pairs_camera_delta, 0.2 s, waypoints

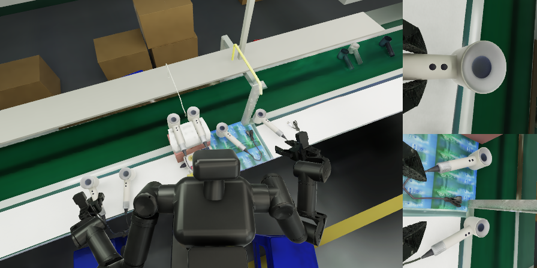R 450 60 1204, -30 -24 92, 90 -39 19, 63. L -616 364 1235, -32 -21 92, 89 -41 21, 38. Camera 1355, -1 -48 -88

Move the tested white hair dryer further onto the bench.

R: position x=+0 y=+0 z=+0 rotation rx=+0.0 ry=+0.1 rz=+0.1 grip=+1 | L: position x=-3 y=-5 z=-13 rotation rx=-0.4 ry=-0.3 rz=-0.9 grip=-38
